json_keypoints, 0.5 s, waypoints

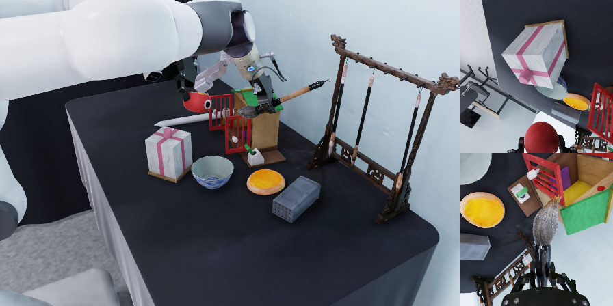R 655 -92 216, 54 20 -82, 46 74 49, 22. L 501 43 213, -8 -78 -62, 85 27 -45, 56. Camera 178 -813 621, 38 75 -54, 90 -45 0
{"right": {"points": [589.7, -116.3, 314.4, 645.3, -107.7, 206.3, 664.3, -76.7, 226.5]}, "left": {"points": [510.7, 136.6, 287.5, 533.7, 52.9, 196.2, 468.6, 32.6, 230.4]}}

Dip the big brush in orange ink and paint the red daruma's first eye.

{"right": {"points": [588.4, -154.9, 270.3, 641.0, -141.9, 162.2, 658.4, -122.4, 177.2]}, "left": {"points": [509.6, 143.3, 281.4, 528.1, 55.7, 194.9, 474.2, 36.6, 227.9]}}
